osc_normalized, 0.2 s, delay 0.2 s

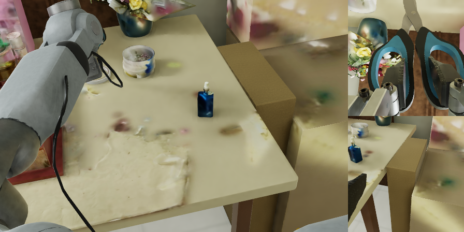R 423 -338 218, 94 23 -24, 24 -97 3, 100. L 870 249 204, 88 -5 -48, -1 99 -13, 24. Camera -58 227 696, 75 -15 -64, -24 -97 -5

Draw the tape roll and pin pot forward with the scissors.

[0.000, 0.000, 0.000, 0.000, 0.000, 0.000, -1.00, 0.098, -0.017, -0.040, 0.012, -0.002, 0.017, 1.00]
